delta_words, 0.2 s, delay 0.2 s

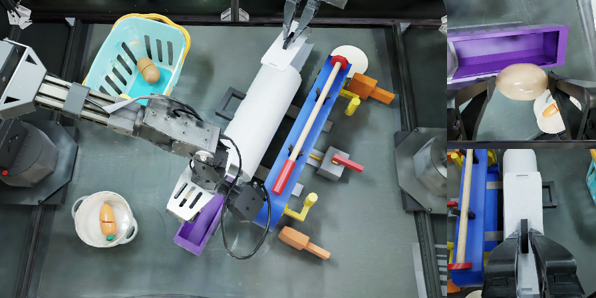R 129 637 493, -35 67 -65, -88 1 48, 9. L -65 723 171, -15 97 -18, -50 -24 -83, 59. Camera 855, -1 93 36, 100 1 0

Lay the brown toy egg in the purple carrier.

R right 0 tipaway 0 close 9 L right 10 down 7 near 13 tipnear 1 ccw 3 tipright 1 close 41
